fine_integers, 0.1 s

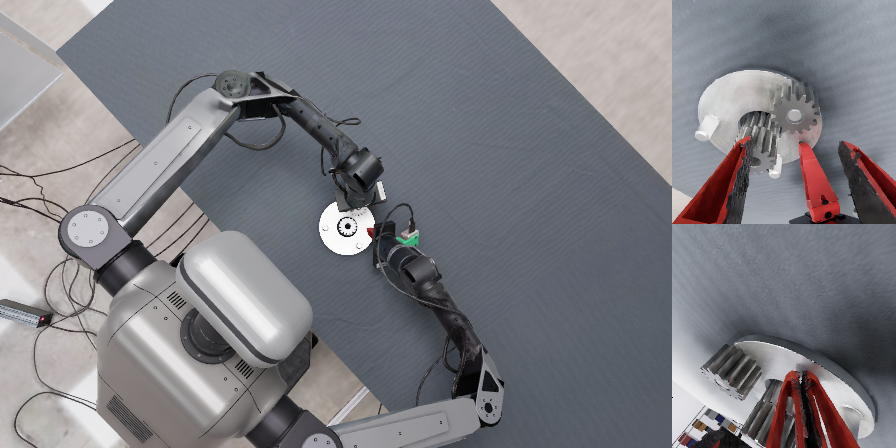R 350 -74 24, 2 55 -84, -60 -66 -45, 0. L 375 -15 74, -12 -17 -98, 86 -52 -1, 56. Camera 267 -36 1303, 3 3 -100, 71 -70 1
35044,-7401,2400,-24394,8257,2252,0,37483,-1495,7439,26439,14940,-2849,5604

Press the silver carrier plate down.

34849,-7179,1893,-24388,8230,2285,0,37492,-1487,7443,26440,14945,-2852,5601
